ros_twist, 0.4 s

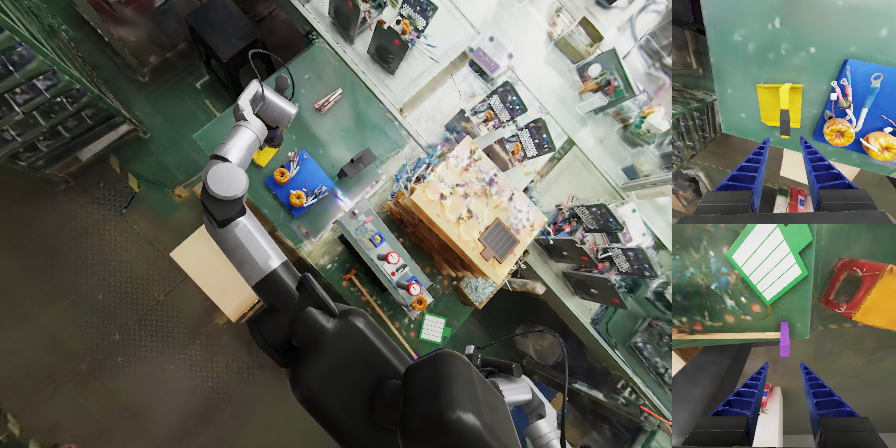R 149 -328 141, -21 1 -98, -9 -100 1, 48. L 255 659 144, -2 18 -98, 18 -97 -18, 46. Camera 75 312 1058, 18 -4 -98, 71 -68 16

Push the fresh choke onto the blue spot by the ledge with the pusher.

right_twist: {linear: {x: -0.019, y: 0.000, z: -0.096}, angular: {x: 0.00, y: 0.00, z: 0.01}}
right_gripper: {position: 0.046}
left_twist: {linear: {x: 0.000, y: 0.000, z: 0.000}, angular: {x: 0.00, y: 0.00, z: 0.00}}
left_gripper: {position: 0.046}
